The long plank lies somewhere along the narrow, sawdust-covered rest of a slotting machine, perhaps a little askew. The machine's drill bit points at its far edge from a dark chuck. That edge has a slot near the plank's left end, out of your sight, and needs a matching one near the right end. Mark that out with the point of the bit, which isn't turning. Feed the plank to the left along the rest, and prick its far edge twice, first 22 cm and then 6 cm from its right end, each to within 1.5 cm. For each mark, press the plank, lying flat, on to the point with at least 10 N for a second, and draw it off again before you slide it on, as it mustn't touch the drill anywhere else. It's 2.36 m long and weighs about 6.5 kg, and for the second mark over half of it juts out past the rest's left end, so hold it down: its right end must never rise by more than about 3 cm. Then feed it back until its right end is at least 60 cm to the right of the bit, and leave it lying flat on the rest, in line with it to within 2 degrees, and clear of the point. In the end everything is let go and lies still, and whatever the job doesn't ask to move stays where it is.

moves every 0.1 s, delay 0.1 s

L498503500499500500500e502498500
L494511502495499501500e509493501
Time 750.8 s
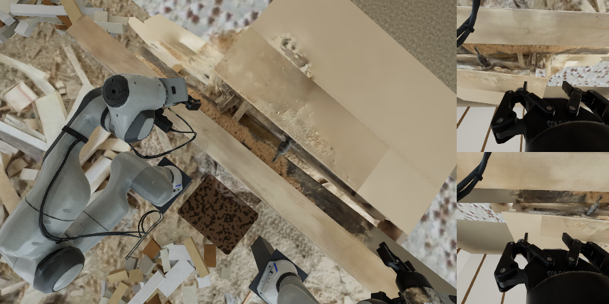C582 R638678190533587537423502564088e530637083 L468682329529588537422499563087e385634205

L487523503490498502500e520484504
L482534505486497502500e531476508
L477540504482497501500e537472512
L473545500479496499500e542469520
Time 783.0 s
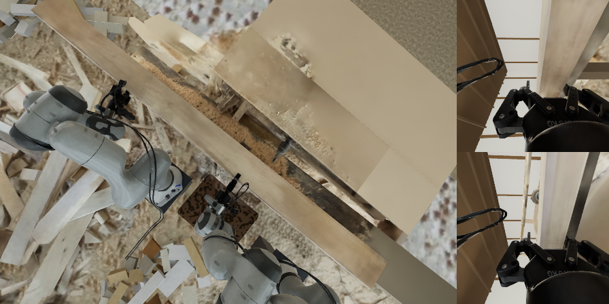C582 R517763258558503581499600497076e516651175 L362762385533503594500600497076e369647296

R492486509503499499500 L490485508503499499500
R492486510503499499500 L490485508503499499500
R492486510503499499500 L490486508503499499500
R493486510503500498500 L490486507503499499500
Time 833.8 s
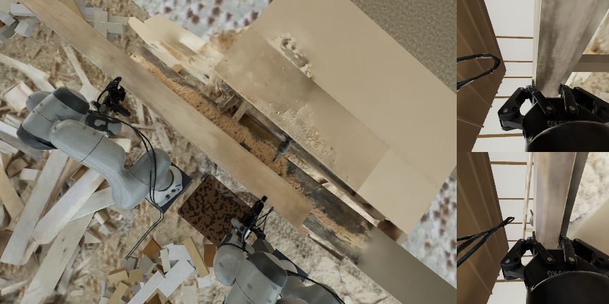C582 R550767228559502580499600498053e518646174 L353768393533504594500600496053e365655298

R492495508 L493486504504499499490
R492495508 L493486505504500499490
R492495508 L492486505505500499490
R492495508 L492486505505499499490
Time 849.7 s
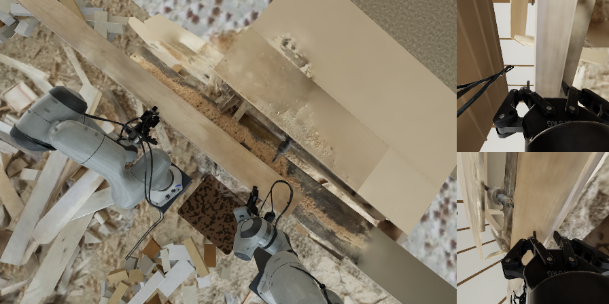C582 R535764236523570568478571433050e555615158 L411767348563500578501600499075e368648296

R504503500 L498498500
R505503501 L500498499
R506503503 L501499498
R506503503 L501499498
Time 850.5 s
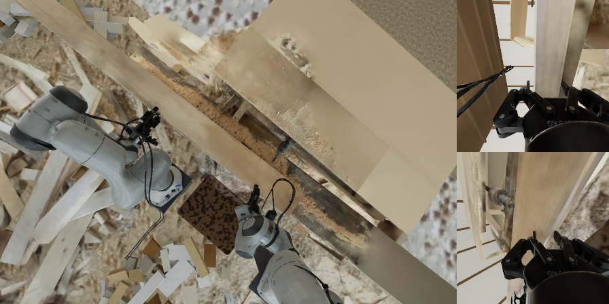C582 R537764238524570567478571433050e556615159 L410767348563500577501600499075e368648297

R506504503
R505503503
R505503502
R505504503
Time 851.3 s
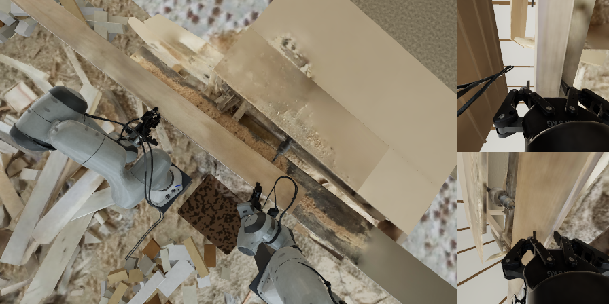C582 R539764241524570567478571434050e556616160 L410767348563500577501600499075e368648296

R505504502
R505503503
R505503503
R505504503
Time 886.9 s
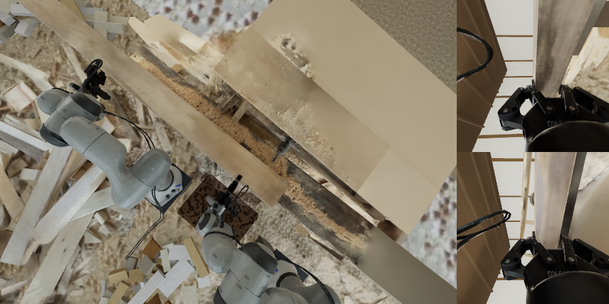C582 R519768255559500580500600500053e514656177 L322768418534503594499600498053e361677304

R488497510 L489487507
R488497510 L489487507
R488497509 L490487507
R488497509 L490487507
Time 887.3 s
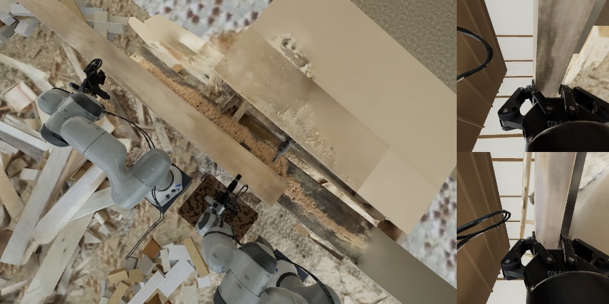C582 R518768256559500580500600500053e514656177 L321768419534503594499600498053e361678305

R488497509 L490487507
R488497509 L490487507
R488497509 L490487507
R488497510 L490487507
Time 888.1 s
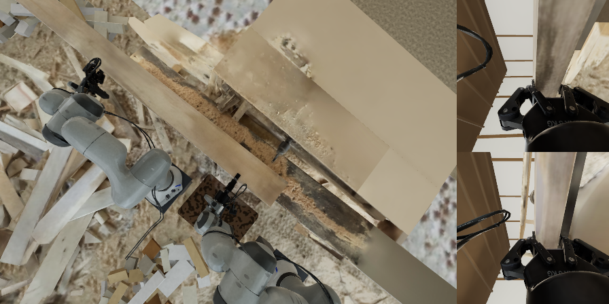C582 R517768257559500580500600500053e514657178 L320768420534502594499600498053e361679305

R488497509 L490487507
R488498510 L490487507
R492498507 L492487505
R496497505 L495487503
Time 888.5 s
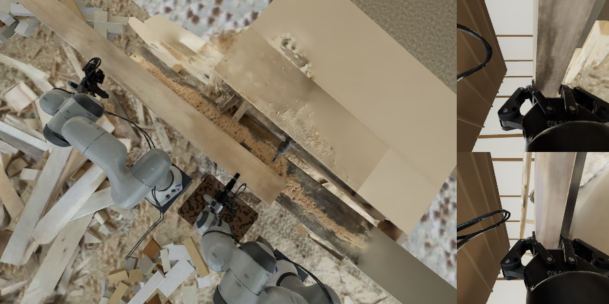C582 R516768258559500580500600500053e514657178 L319768420534503594499600498053e361680305

R496497505 L495487502
R496499504 L496490502
R496500503 L496493502
R496501503 L496496502
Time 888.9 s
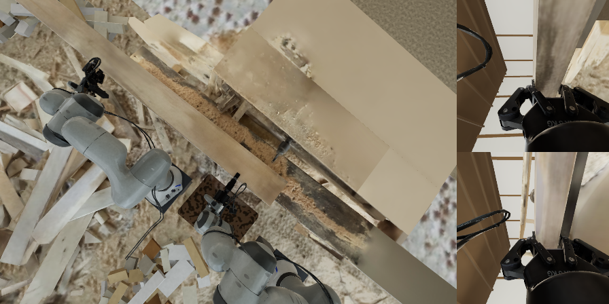C582 R516768258559499581500600500053e514657178 L319768420534502594499600498053e361680305

R497503502 L497499502
R497503502 L497500501
R497503502 L497500501
R497503502 L497500501
R497503502 L497500501
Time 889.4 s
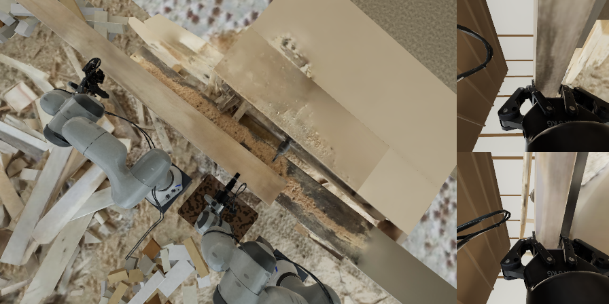C582 R516768258558499581501600501053e514657178 L319768420534501594500600499053e361680305

R497503502 L497500501
R497503502 L497500501
R497503502 L497500501
R497503502 L497500501
R497503502 L497500501
R497503502 L497500501
R497503502 L497500501
R497503502 L497500501
R497503502 L497500501
R497503502 L497500501
R497502502 L497497502
R496500502 L497494502
R495499502 L497492502
R495499502 L497490502
R494498502 L497488502
R494498503 L497487503
R493498503 L496487503
R493498503 L496487503
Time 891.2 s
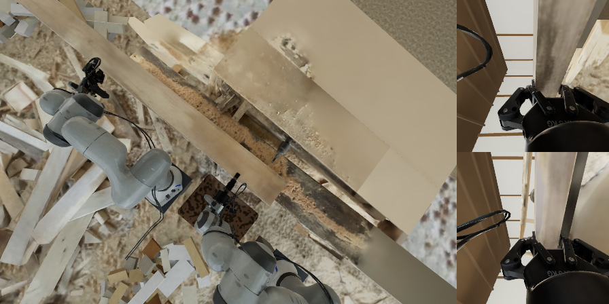C582 R516768258559499581501600501053e514657178 L319768420533502594499600498053e361680305

R492498504 L495487504
R492498505 L495487504
R491498506 L494487505
R490498506 L493487505
R490498507 L492487506
R490498508 L492487506
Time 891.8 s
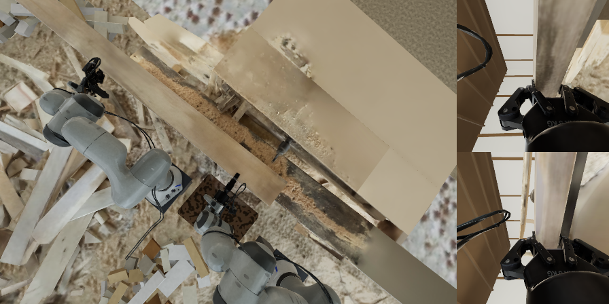C582 R516768258559499581501600500053e513657178 L319768420534502594499600498053e361680305

R490498508 L492487506
R490498508 L491487506
R489498509 L491487506
R489498509 L491487507
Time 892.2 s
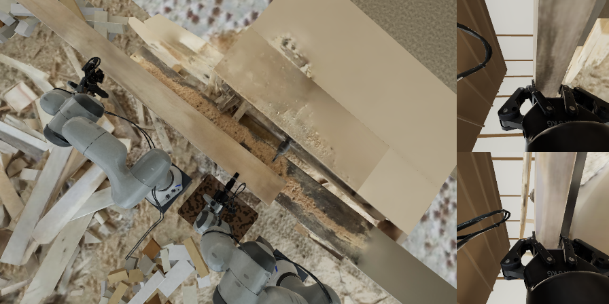C582 R515768258559500581500600500053e513658178 L319768421534502594499600498053e361681305

R490498509 L491487506
R490498508 L491487506
R489498508 L491487506
R489498508 L491487507
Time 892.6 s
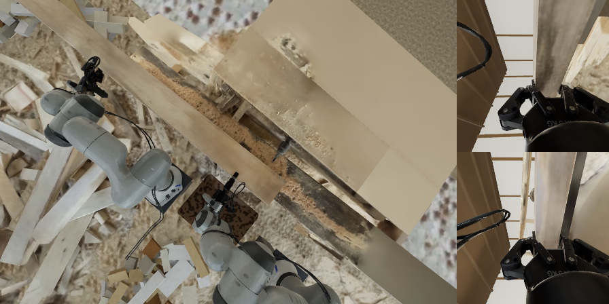C582 R515768259559500581500600500053e513658178 L318768422534502594499600498053e361682305

R489498509 L491487507
R489498508 L491487507
R489498508 L491487506
R489498508 L491487506
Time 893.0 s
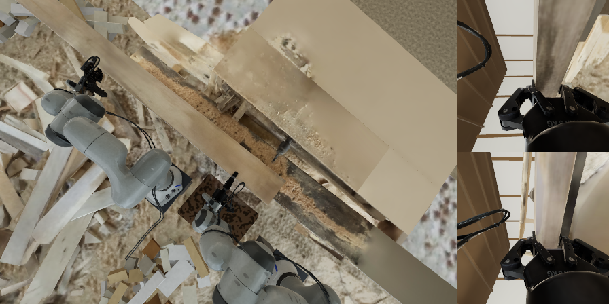C582 R514768260559500581500600500053e513658178 L317768422534502594499600498053e361683305

R489498509 L491487506
R489498509 L491487507
R489498509 L491487507
R489498508 L491487507
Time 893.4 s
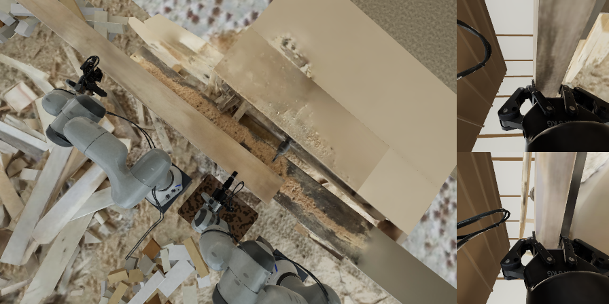C582 R513768260559500580500600500053e513659178 L316768423534502594499600498053e361683305

R489498508 L491487506
R489498508 L491487506
R489498509 L491487506
R489498509 L491487507
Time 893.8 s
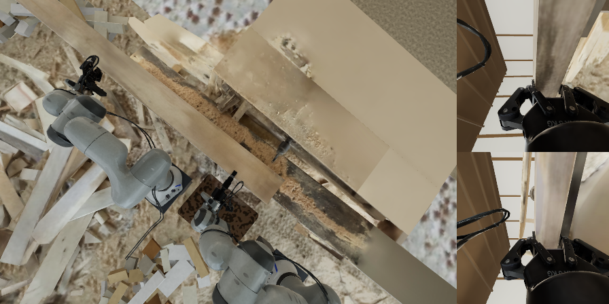C582 R513768261559500580500600500053e513659178 L316768423534502594499600498053e361684305

R489498509 L491487507
R489498508 L491487507
R489498508 L491487506
R489498508 L491487506
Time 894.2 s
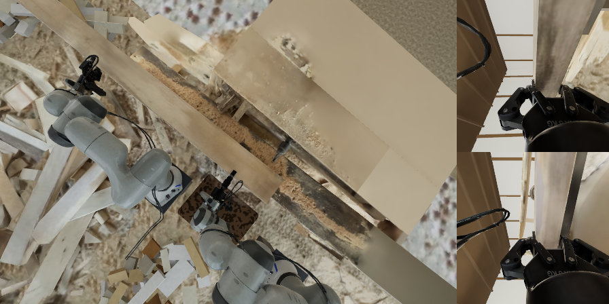C582 R512768261559500580500600500053e513659178 L315768424534502594499600498053e361685305

R489498509 L491487506
R489498509 L491487507
R489498509 L491487507
R489498509 L491487507
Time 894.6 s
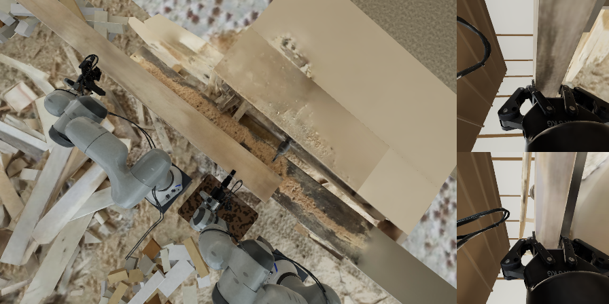C582 R511768262559500580500600500053e513660178 L314768425534502594499600498053e361686305

R489498508 L491487506
R489498508 L491487506
R489498508 L491487506
R489498509 L491487507
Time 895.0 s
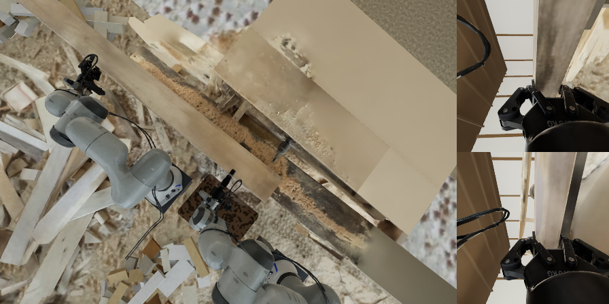C582 R510768263559500580500600500053e513660178 L313768425534502594499600498053e361687306

R489498509 L491487507
R489499509 L491487506
R489499508 L492487506
R489499508 L492487506
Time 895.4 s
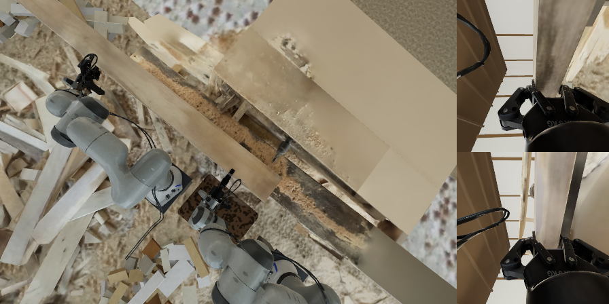C582 R510768263559500580500600500053e512661178 L313768426534502594499600498053e361689306

R489498509 L491487507
R489498509 L491487507
R489499509 L491487507
R489499508 L492487506
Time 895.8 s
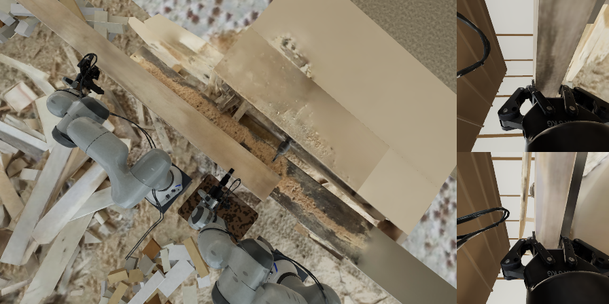C582 R509768264559500580500600500053e512661179 L312768426534502594499600498053e361690306

R489499508 L491487506
R489499509 L491487506
R489499509 L491487507
R489499509 L491487506
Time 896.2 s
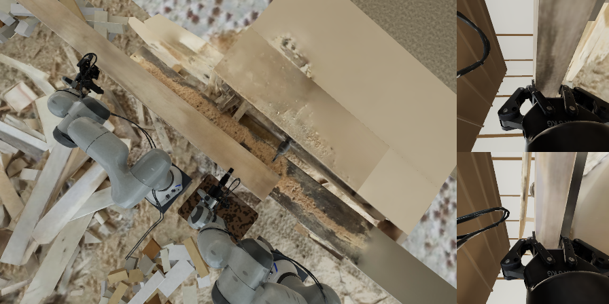C582 R508768264560499580500600500053e512661179 L311768427534502594499600498053e361691306

R489499508 L491487506
R489499508 L491487506
R489499509 L491487507
R489499509 L491487507
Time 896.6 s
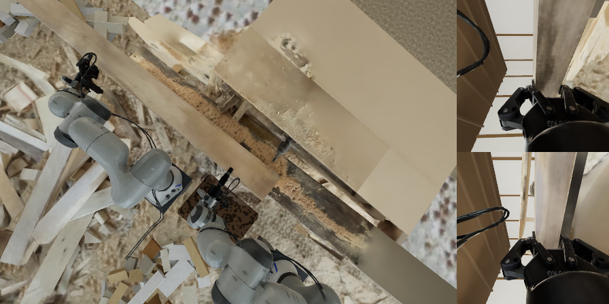C582 R508768265560499580500600500053e512662179 L311768428534502594499600498053e361692306

R489499508 L491487506
R489499508 L492487506
R489499508 L492487506
R489499509 L491487507
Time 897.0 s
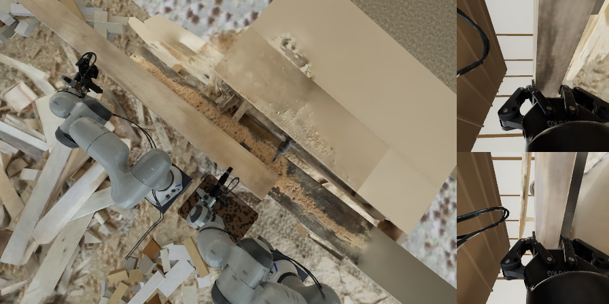C582 R507768266560499580500600500053e512662179 L310768428534502594499600498053e361693306

R488499509 L491487507
R489499509 L491487507
R489499508 L492487506
R489499508 L492487506
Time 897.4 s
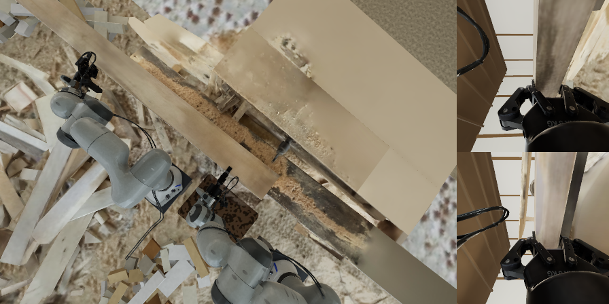C582 R506768266560499580500600500053e512663179 L309768429534502594499600498053e361695306

R489499508 L491487506
R489499509 L491487507
R489499509 L491487506
R489499508 L492487506
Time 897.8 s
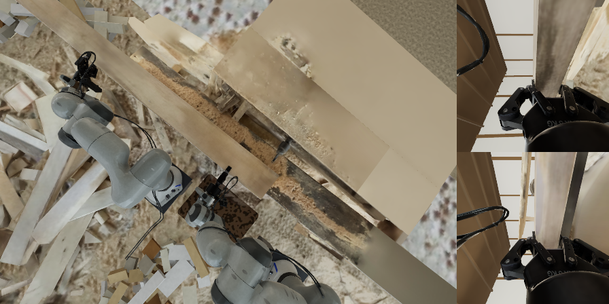C582 R505768267560499580500600500053e512663179 L308768429534502594499600498053e361696306

R494499505 L495487503
R498499503 L498487501
R499499502 L499487501
R499501502 L499490500
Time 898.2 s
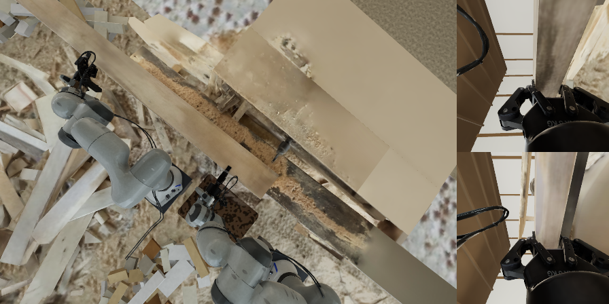C582 R505768267558499581501600501053e512663179 L308768430533502594499600498053e361696306

R499503501 L500493500
R499504500 L500496500
R499505500 L500499500
R499506500 L500501500
R499505500
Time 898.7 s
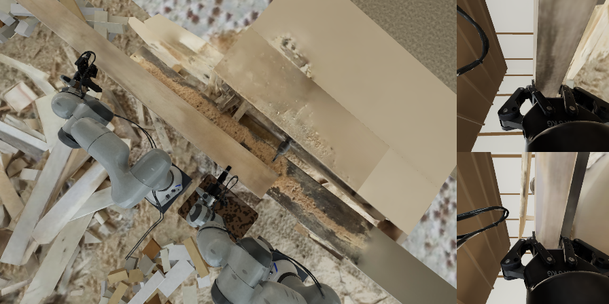C582 R505768267558499581501600501053e512663179 L308768430533501594500600499053e361696306

R499505500
R499505500
R499505500
R499505500
R499505500
R499505500
R499505500
R499505500
R499505500
R499505500
R499505500
R499505500
R499508499497499501514 L500500500500500499523
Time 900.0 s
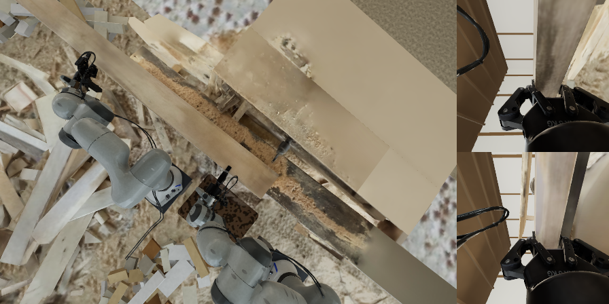C582 R505768267558498581501600501053e512663179 L308768429533501594500600499053e361697305

R499510499496499502507 L500500500500500499523
R499512498494498504514 L500500500500500499523
R499511498492497505507 L500497501500500500515
R499510498490496506510 L500494502501500500506
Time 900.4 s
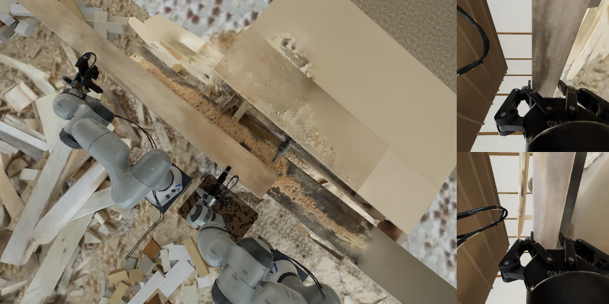C582 R505770267556504583498600496068e513660179 L308768429533500594500600499076e361697305

R499507498489496506500 L500498501
R498506497488496507500
R498503496487495507500
R498503496486495507500 L500497500
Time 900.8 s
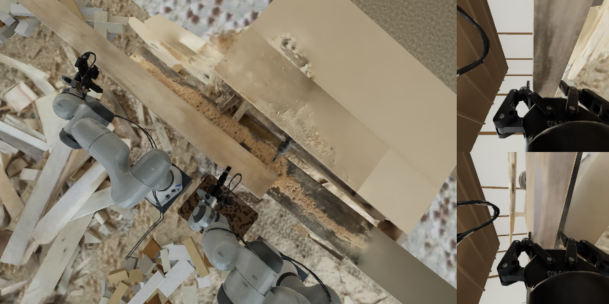C582 R504771266550521584489598482072e519651179 L308768429533500594500600500076e361697305

R498503496486495507500 L500498500
R498503496486495507500
R498503496486494507500
R499502496486494506500
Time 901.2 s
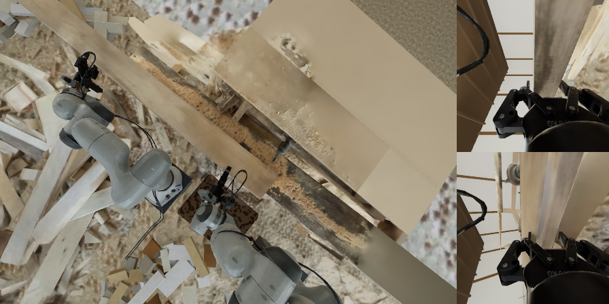C582 R503771264541541581482591463072e528641178 L308768429533500594500600500076e361697305

R499502496486494506500
R499502497486495506500
R499502497486495505500
R499500497488495504493
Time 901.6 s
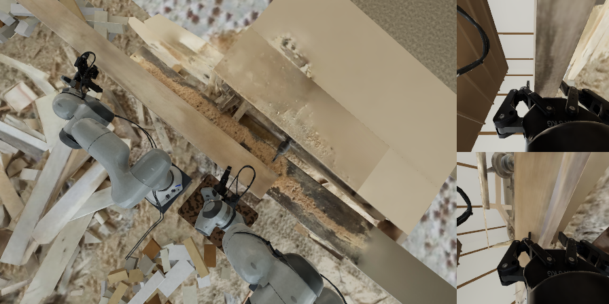C582 R503770262532558575478581446072e536634177 L308768429533500594501600500076e361697305

R499499497488495504493
R500500500500500500495
R500500500500500500500
R498507500504500496500
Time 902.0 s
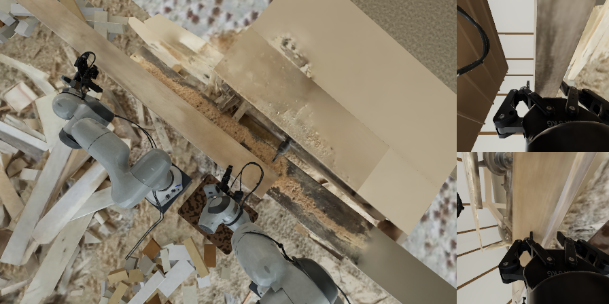C582 R505769263532559574478581445065e539631177 L308768429533500594501600500076e361697305

R494507498
R496510502497499501500
R494513501497498502507
R491516501496497503507
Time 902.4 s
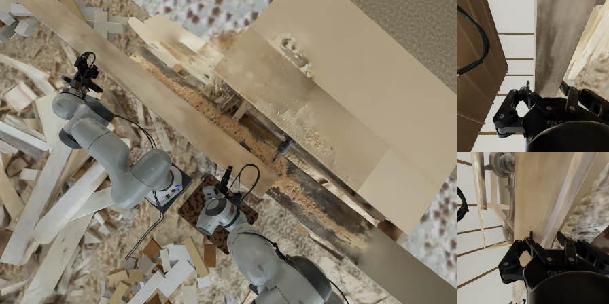C582 R504769263532559574478581445067e538632177 L308768429533500594501600500076e361697305

R491515501496497502505
R492509501493496503492
R492506500488494505492
R492505500488494505486
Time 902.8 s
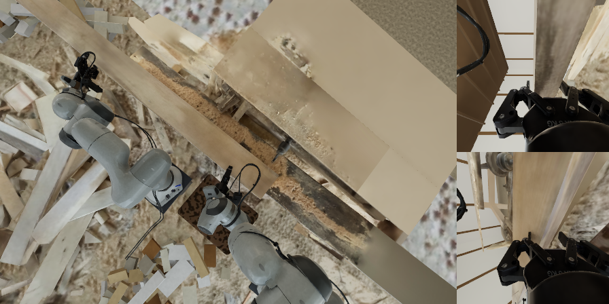C582 R504769262530561573477579444065e538632177 L308768429533500594501600500076e361697305

R500500500500500500492
R500500500500500500493
R498508498
R498507498
